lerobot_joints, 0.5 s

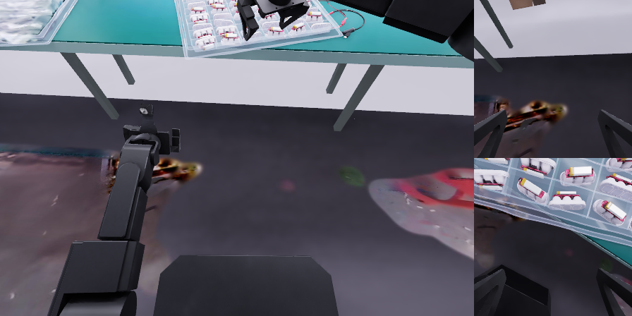R joints -83 14 86 -62 -83 -19 68, 741 -38 92, 32 18 -93, 49 -87 0, 99. L joints 6 -8 0 86 1 -1 -34, 612 269 -140, 85 8 -53, 1 -99 -13, 99. Torso joints 160. Base. Camera 215 23 372, 51 1 -86, 1 -100 -1
{"right_j1.pos": -83.3, "right_j2.pos": 14.2, "right_j3.pos": 85.9, "right_j4.pos": -62.3, "right_j5.pos": -83.4, "right_j6.pos": -18.8, "right_j7.pos": 67.6, "right_grip.pos": 99, "left_j1.pos": 6.1, "left_j2.pos": -8.0, "left_j3.pos": 0.5, "left_j4.pos": 85.7, "left_j5.pos": 0.5, "left_j6.pos": -0.5, "left_j7.pos": -34.0, "left_grip.pos": 99, "t1.pos": 160.0, "forward.pos": 0.0, "left.pos": 0.0, "turn_left.pos": 0.0}

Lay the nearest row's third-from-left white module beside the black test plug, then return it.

{"right_j1.pos": -83.3, "right_j2.pos": 14.2, "right_j3.pos": 85.9, "right_j4.pos": -62.3, "right_j5.pos": -83.4, "right_j6.pos": -18.8, "right_j7.pos": 67.6, "right_grip.pos": 99, "left_j1.pos": 6.1, "left_j2.pos": -8.0, "left_j3.pos": 0.5, "left_j4.pos": 85.7, "left_j5.pos": 0.5, "left_j6.pos": -0.5, "left_j7.pos": -34.0, "left_grip.pos": 99, "t1.pos": 160.0, "forward.pos": 24.7, "left.pos": 4.0, "turn_left.pos": 0.0}
